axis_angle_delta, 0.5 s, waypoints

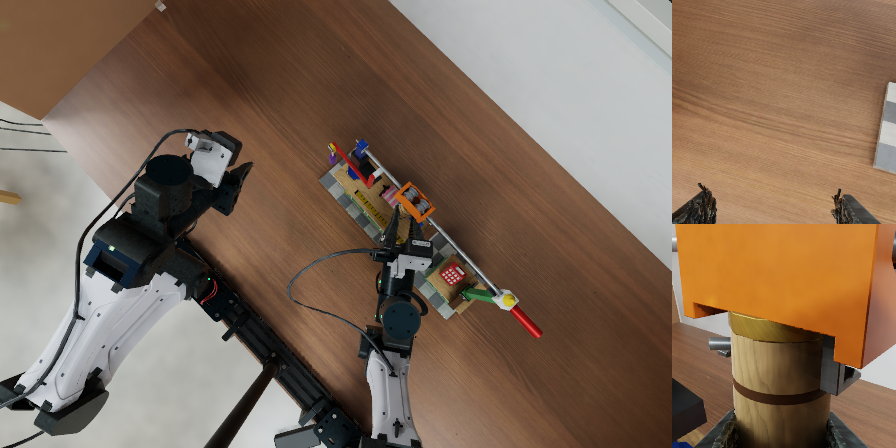R 386 42 214, 78 62 5, 62 -78 -6, 29. L 235 310 229, 75 21 -62, 26 -97 0, 44. Camera 236 56 911, 7 8 -99, 72 -69 -1

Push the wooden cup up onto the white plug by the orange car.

right position: 0.0 -0.1 -1.5; rotation: -0.23 0.04 -0.97 16.9; gripper: 0.0
left position: 0.0 0.0 0.0; gripper: 4.5
